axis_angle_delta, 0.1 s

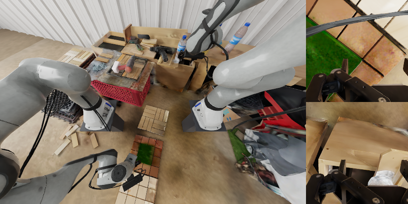R 399 -277 502, 23 -1 -97, 14 99 2, 88. L -384 168 101, -5 -1 -100, -43 90 1, 88. Camera -261 1 987, 48 0 -88, 0 -100 0

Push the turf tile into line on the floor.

right position: -0.8 3.6 -6.1; rotation: 0.15 0.81 -0.56 2.5
left position: 2.5 1.5 0.4; rotation: 0.00 -0.05 1.00 10.0
